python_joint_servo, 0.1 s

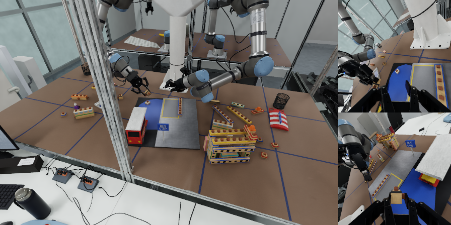R joints 43 -60 87 -31 131 42, 486 -90 183, 2 68 -74, 69 -54 -48, 43. L joints -42 -128 -74 -176 -147 49, 421 53 204, -28 -77 -57, -44 63 -64, 54. Camera 1442 365 842, -75 -23 -62, -29 96 0
right.servo_j([0.750, -1.048, 1.520, -0.542, 2.280, 0.735])
right.gripper.move(0.043)
left.servo_j([-0.737, -2.239, -1.283, -3.063, -2.558, 0.854])
left.gripper.move(0.054)

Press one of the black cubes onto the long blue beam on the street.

right.servo_j([0.699, -0.948, 1.307, -0.152, 2.439, 0.658])
right.gripper.move(0.003)
left.servo_j([-0.731, -2.309, -1.180, -3.198, -2.581, 0.824])
